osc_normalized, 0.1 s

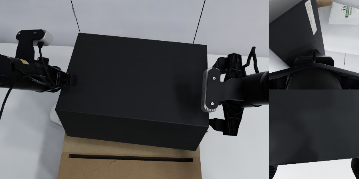R 310 -138 265, 36 41 -84, 93 -8 36, 100. L 337 182 271, 38 -47 -80, 28 88 -38, 0. Camera 2 18 815, 51 2 -86, 3 -100 0

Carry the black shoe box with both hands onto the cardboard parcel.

[-0.117, 0.008, -0.002, 0.003, -0.004, 0.018, -1.00, -0.138, 0.027, -0.005, -0.003, 0.001, 0.027, 1.00]
